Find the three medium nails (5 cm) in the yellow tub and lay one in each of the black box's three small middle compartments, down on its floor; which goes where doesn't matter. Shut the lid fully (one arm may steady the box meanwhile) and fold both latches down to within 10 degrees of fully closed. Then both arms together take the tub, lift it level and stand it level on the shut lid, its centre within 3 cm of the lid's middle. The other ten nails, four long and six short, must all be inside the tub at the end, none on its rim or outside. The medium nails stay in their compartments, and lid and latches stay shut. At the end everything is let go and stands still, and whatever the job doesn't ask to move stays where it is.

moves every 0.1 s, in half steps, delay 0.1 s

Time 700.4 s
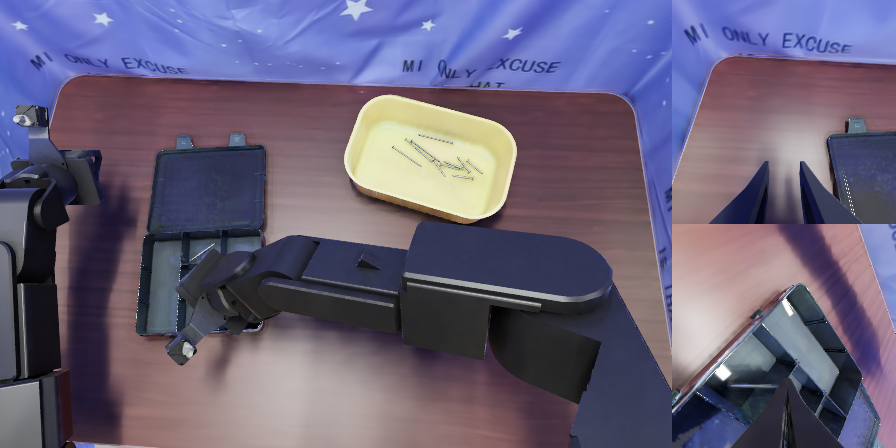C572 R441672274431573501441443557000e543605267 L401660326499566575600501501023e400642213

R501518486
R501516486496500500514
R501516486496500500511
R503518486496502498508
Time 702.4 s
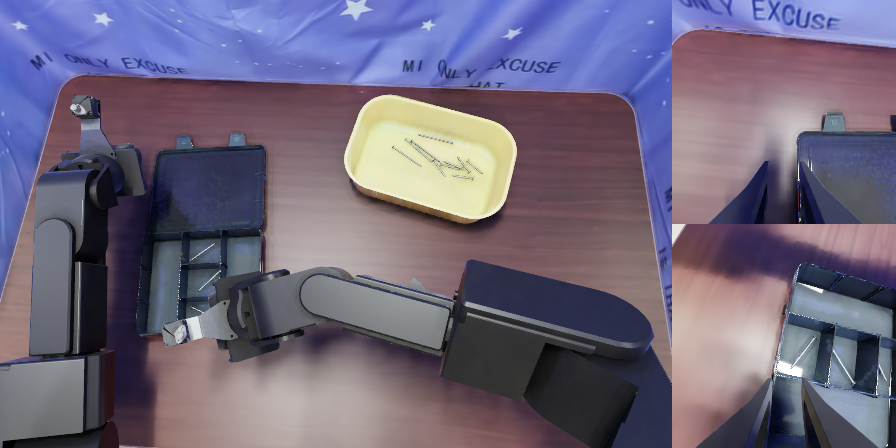C572 R452670265441581499478485596022e557617257 L413668329496575566600500506023e410644220

R520496495486516499500 L518520505
R520498499488516499500 L516516507
R518494497488514501500 L512518505
R520494499488514499500 L510520505
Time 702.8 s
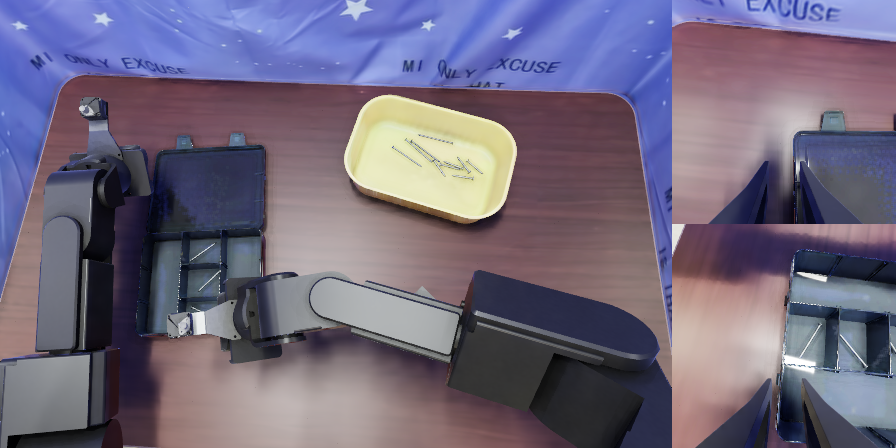C572 R455670264442582497487495599022e559619255 L414671330496576565600500506023e410644221

R520496499488516499500 L512518505
R514494501494510500500 L514512505
R510496499 L514508503
R508494506 L512504503
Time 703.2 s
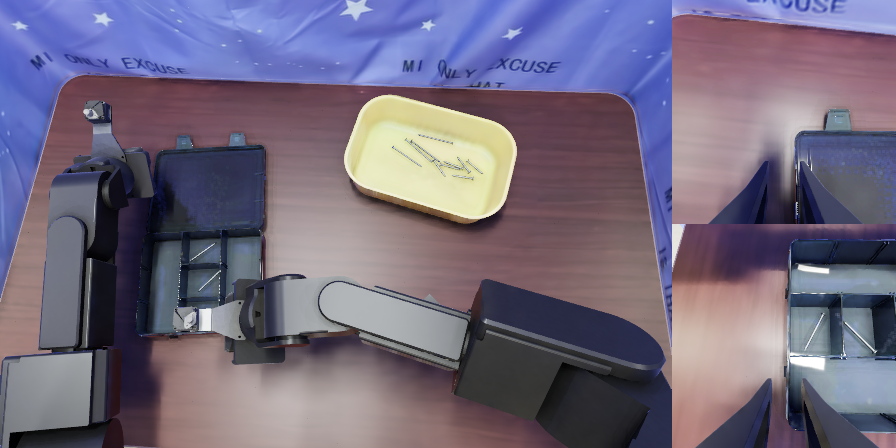C572 R456671263443582496493500600022e560621253 L414673330496576565600500506023e411644221

R508494506 L512502503
R508494506 L512502503
R506494506 L512502503
R506496506 L510502503
R502498502 L504502502
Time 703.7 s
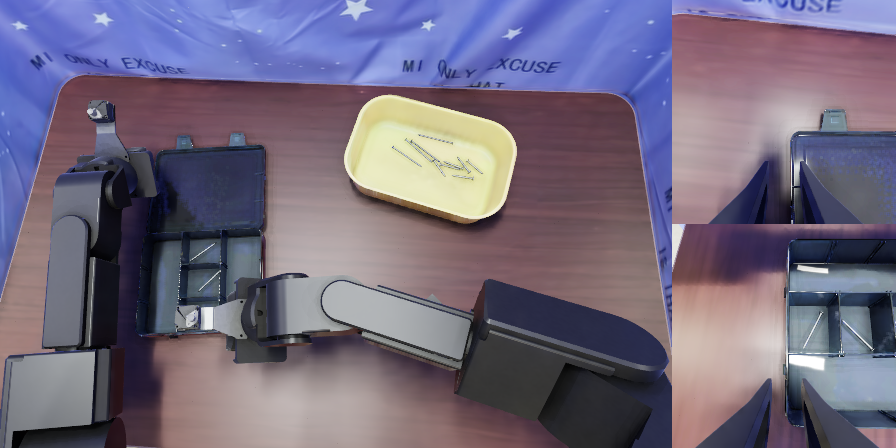C572 R457670263443582497494500600022e561621253 L415673331497576565600500506023e411644222

hold
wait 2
R504510500500500500495 L504512498500500500495
R508520498500500498495 L508522498500500500495
R508522498 L508524494
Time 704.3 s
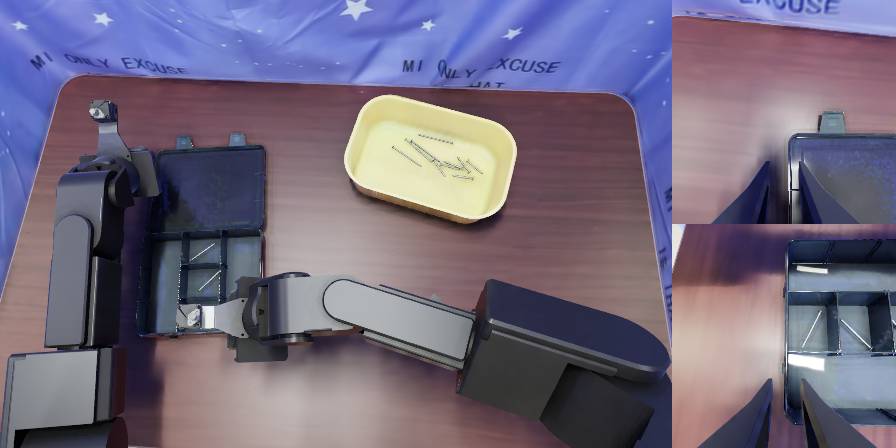C572 R458670263442582497494500600018e561621252 L416675331497576565600500506018e412644222

R504522498 L506524492
R504524500 L500524492
R504524500 L500524492
R502526496 L500524492496502500500
